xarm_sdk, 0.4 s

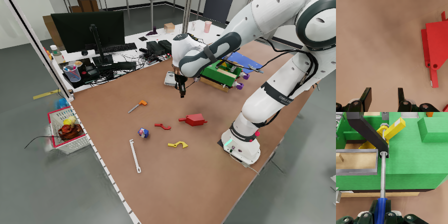R 516 -112 171, -15 65 -75, 97 23 0, 14. L 395 612 160, -7 -17 -98, -81 58 -4, 40. Camera -50 1170 752, 47 -48 -74, -66 -75 7
right.set_servo_cartesian([516.4, -112.3, 170.8, 179.8, -41.7, 103.5])
right.set_gripper_position(137)
left.set_servo_cartesian([394.7, 611.8, 159.6, -177.6, -10.1, -126.0])
left.set_gripper_position(386)

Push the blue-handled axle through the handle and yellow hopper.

right.set_servo_cartesian([516.6, -112.2, 171.0, 179.8, -41.8, 103.4])
right.set_gripper_position(3)
left.set_servo_cartesian([360.7, 657.0, 141.1, -178.7, -12.2, -123.2])
